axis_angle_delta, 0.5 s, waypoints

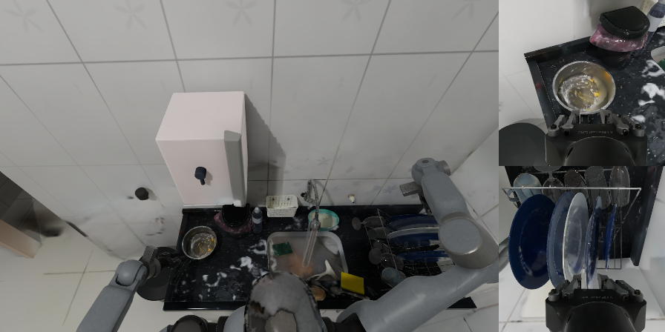R 452 -691 372, -5 -45 -89, 100 -5 -3, 28. L 353 404 176, 53 -33 -78, -42 -90 9, 35. Camera -67 41 1305, 65 3 -76, 1 -100 -3

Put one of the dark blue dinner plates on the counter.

right position: -0.4 -2.0 -3.8; rotation: -0.08 0.52 -0.85 0.4; gripper: 2.9
left position: 0.0 0.0 0.0; gripper: 3.6
